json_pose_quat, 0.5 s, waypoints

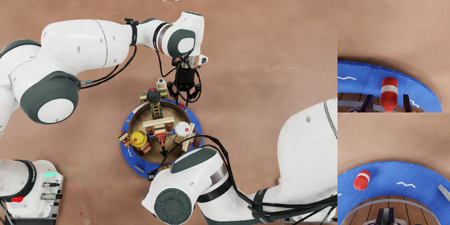R 38 10 111, 24 5 -97, -19 98 0, 9. L 315 -50 59, -57 5 -82, -10 -100 0, 40. Camera 0 1 849, 32 1 -95, 1 -100 0
{"right": {"position": [0.038, 0.010, 0.111], "rotation": [0.122, -0.095, 0.988, 0.013], "gripper": 0.009}, "left": {"position": [0.315, -0.050, 0.059], "rotation": [0.014, -0.953, 0.046, 0.299], "gripper": 0.040}}

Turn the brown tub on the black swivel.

{"right": {"position": [0.038, 0.011, 0.112], "rotation": [0.122, -0.094, 0.988, 0.013], "gripper": 0.000}, "left": {"position": [0.301, -0.048, 0.041], "rotation": [0.012, -0.955, 0.046, 0.294]}}
